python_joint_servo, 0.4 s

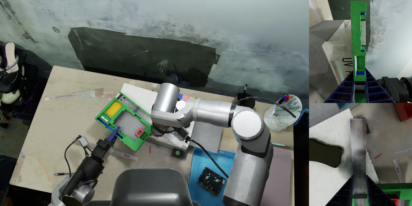R joints -102 -46 92 -95 82 -72 -68, 371 -79 157, -5 -8 -100, -76 65 -2, 26. L joints 6 40 -35 -104 36 -23 13, 383 106 142, 87 -50 1, -1 0 100, 18. Camera 76 -23 1221, 36 -2 -93, -2 -100 2
right.servo_j([-1.785, -0.795, 1.606, -1.661, 1.438, -1.256, -1.191])
right.gripper.move(0.026)
left.servo_j([0.102, 0.694, -0.606, -1.816, 0.630, -0.394, 0.218])
left.gripper.move(0.018)

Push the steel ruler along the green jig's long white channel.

right.servo_j([-1.812, -0.726, 1.627, -1.557, 1.404, -1.250, -1.227])
right.gripper.move(0.045)
left.gripper.move(0.000)
